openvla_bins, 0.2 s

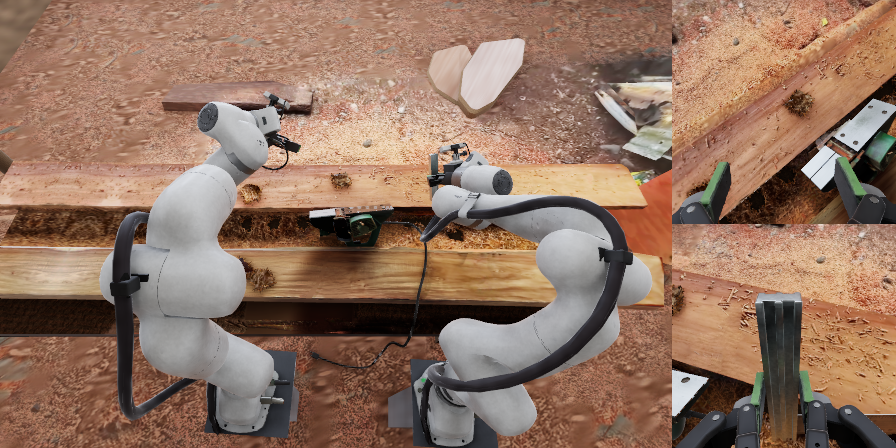R 344 -163 1308, -28 -16 94, 94 -26 24, 29. L -150 -252 1156, 41 -3 91, 82 45 -35, 85. Camera 1246, 1 -48 -88

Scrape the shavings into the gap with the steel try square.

115 120 123 137 108 107 0 151 125 132 132 144 142 254
